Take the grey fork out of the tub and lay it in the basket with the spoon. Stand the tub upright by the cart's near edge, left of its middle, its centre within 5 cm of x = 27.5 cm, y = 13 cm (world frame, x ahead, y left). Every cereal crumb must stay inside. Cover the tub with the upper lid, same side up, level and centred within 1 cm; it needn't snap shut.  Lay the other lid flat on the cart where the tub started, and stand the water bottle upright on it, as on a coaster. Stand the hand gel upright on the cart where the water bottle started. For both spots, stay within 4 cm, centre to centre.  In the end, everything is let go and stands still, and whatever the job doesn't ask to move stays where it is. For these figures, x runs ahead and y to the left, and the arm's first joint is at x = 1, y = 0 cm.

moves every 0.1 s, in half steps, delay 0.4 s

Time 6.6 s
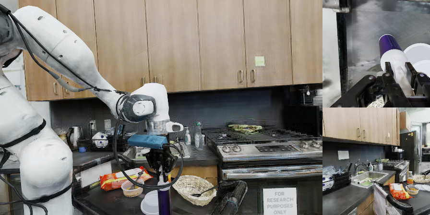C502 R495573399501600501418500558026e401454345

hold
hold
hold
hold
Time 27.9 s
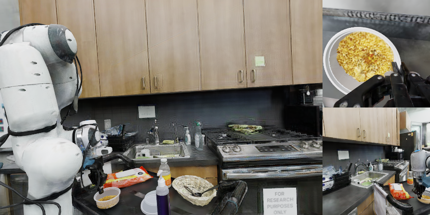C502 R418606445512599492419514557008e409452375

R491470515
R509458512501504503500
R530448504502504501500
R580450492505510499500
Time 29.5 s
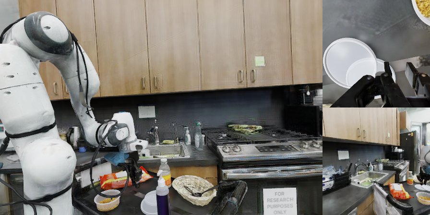C502 R465598439509599505440502580030e413451370

R512512507
R512508503
R511508502
R509508501
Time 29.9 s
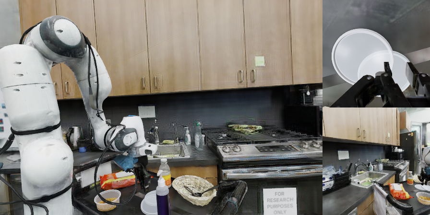C502 R472602438507600506445499583030e421452375

R507508500
R504506500
hold
hold
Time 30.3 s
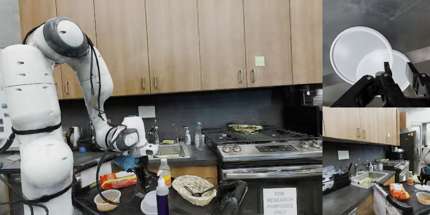C502 R473603439507600506444499583030e422452376

hold
hold
hold
hold
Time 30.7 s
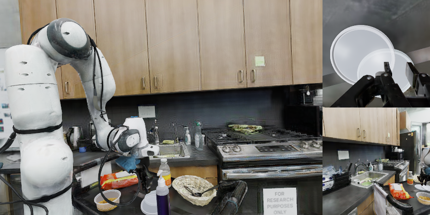C502 R474604439507600506444499583030e424453377

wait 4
R500510500
R502526501
R502538501
R500548500
R499548502
R498542503
R500534507
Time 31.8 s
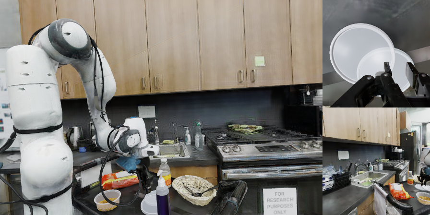C502 R474604439508600506443500582030e425453378

R502526508
R503520507
R504516505
R502514504501504503470
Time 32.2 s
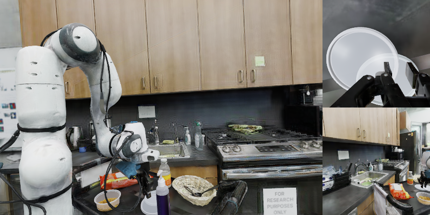C502 R474610438508600506443500582030e431454381

R502512504501504503470
R502510504502502501474
R502508504502502501484
R501506503501502503494
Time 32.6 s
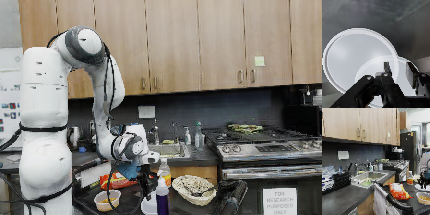C502 R474612439507600506443500582028e433455383

R502502501501504503495
R498496499501502503495
R493492496499502502495
R489464495
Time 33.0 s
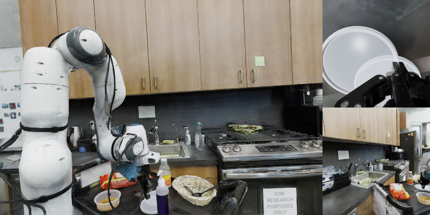C502 R474612439507600506443499582005e434456383

R483438497
R448414501496496502495
R411396504495496501495
R364406511493494503495
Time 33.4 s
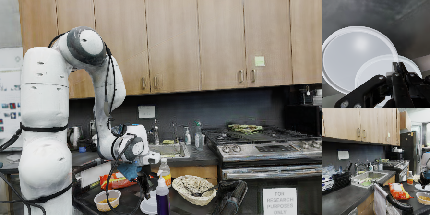C502 R475612439507600507445498583005e433455383

R332420511493494503495
R315446507492498505495
R312464505492500505495
R315482507492502505495
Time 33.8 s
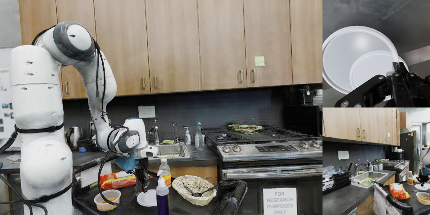C502 R469604442505600506445498584005e424453378

R322492509492502505495
R357508504495504504495
R390522501495504504495
R435518496495504504495
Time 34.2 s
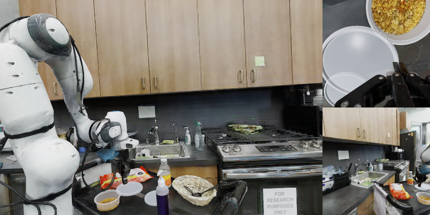C502 R444596447503600503442499582005e409451368

R464516494497504505495
R479510496499504506495
R484504500
R486502501
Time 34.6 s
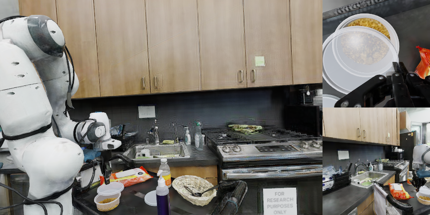C502 R424597450502600501442500582005e405452366

R487500502
R487500502
R489500503
R493500500
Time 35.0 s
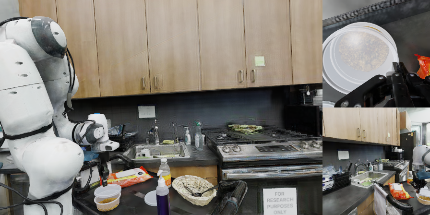C502 R422599449501600500443501582005e405452367

hold
hold
hold
hold
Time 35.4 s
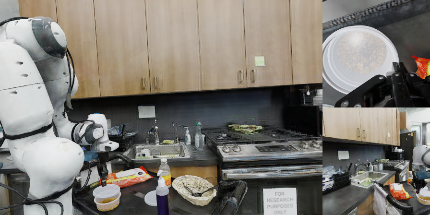C502 R420599449500600500444500583005e405452367

R504512500507498492495
R509522501513498487495
R509530496513498487495
R512536488506500490495
R513526489502502492495
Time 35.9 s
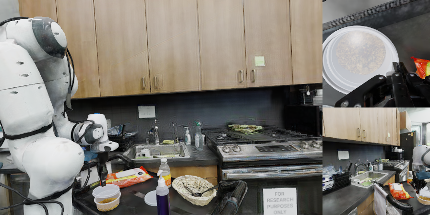C502 R420599449500600501444499583005e406452368

R514516492500504496495
R512510496
R510504495
R509504496
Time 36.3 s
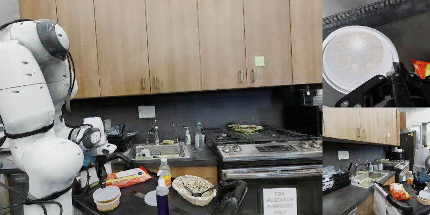C502 R420602450503600506442497581005e406452370

R509502496
R509502496
R508502495
R505502496
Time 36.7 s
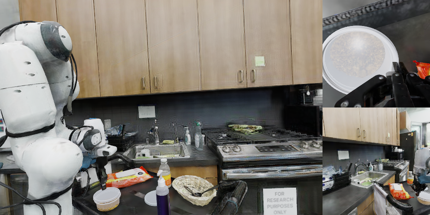C502 R420603450503600506443497582004e407452372

R502500497
hold
hold
hold
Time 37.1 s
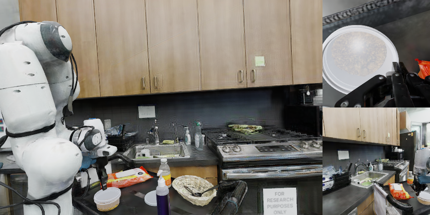C502 R421603449505600506444498582004e407452372

R500500500501500498522
R500500500501500498522
R500500500500500500520
R501498498500500500511
R504480498
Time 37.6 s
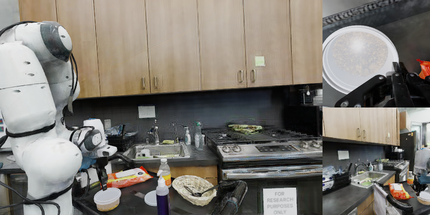C502 R421604449505600506444498583005e407452372

R508462495
R543456484499504502500
R576456471496506502500
R619468458495512504500
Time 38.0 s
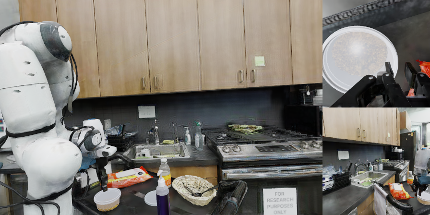C502 R421604449505600506444498583026e406452372

R647480447496518507500
R665494441495524509500
R671504438492526509500
R672512440492526509500
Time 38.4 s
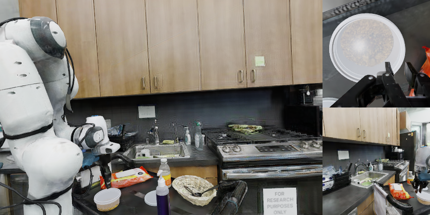C502 R428600448506600506447498585027e405452367

R670520447491524511500
R667530456493522512500
R667538461492520514500
R636548473494514513500
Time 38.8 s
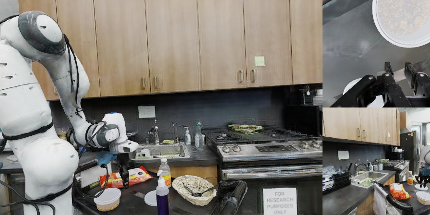C502 R453598440506600505459498591027e408452367

R609556482495510511500
R564548494497504510500
R535534505498498508500
R516520508500496504500
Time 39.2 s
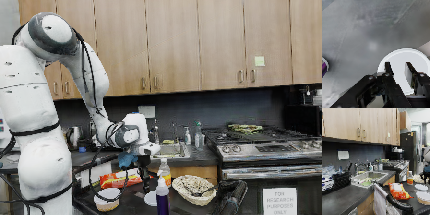C502 R478600431505600502472499596027e418452373

R511510509
R511504505
R510504503
R508504502
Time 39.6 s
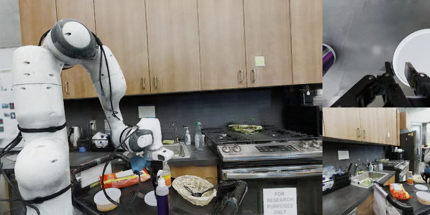C502 R487606429501600500477500597027e430454378

R506504501
R502504501
hold
hold
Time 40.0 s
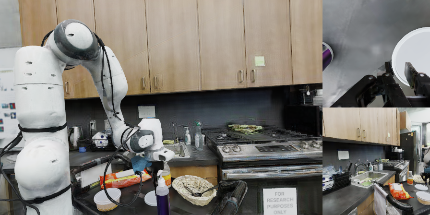C502 R488606429501600501476500597027e432454378

R497500501
R497498501
hold
hold
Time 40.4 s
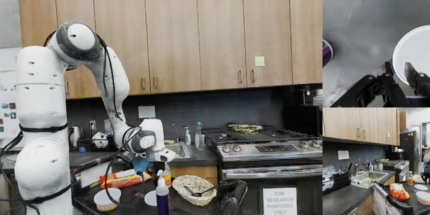C502 R489607429500600500475500597027e433454379

hold
R498512499
R497526501
R497538501
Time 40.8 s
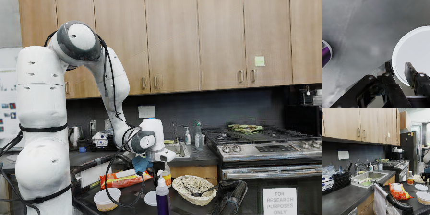C502 R489607430500600500474500597027e433454379

R499546502
R501544503
R500538504
R500530507
R502522508
R502516508
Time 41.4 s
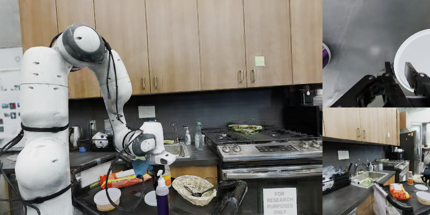C502 R488611429500600500473500596027e436456381

R502512508
R500514507500506500473
R500514504500506500473
R500514504500504500477
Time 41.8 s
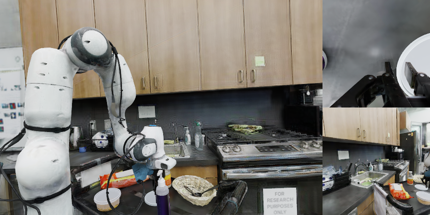C502 R488615429500600500473500596027e440457383

R498516499499504502487
R497512498499504502495
R497510498
R494504494
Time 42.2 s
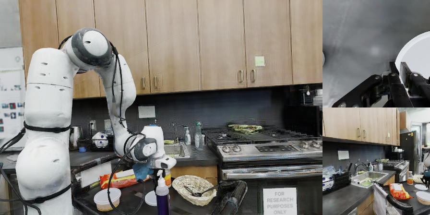C502 R489614430501600500473500596009e440457383

R491498492
R488482493
R484466495
R456454511
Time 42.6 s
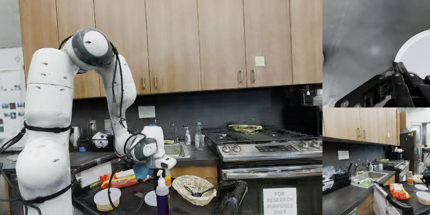C502 R489614430501600500474500596004e440457383

R428442526
R391444544
R366452552
R357468551
R360482546
R394500529498506499496
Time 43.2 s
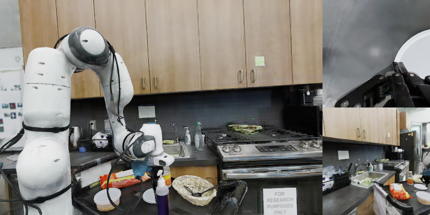C502 R485611433500600500474500596004e437456383

R425514515500506500496
R461512502501506498496
R485508498
R493504496
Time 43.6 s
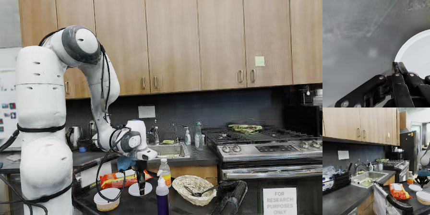C502 R465609443499600500472500596004e429454382

R495502497
R497500498
R497498498
R497498498
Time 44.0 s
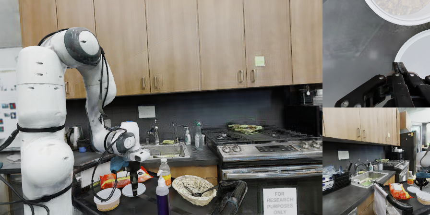C502 R459610445499600499474500597004e428454383

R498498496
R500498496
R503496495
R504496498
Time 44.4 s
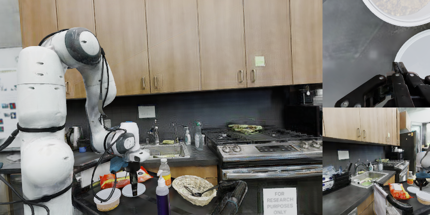C502 R459611445499600500475500597004e428454384

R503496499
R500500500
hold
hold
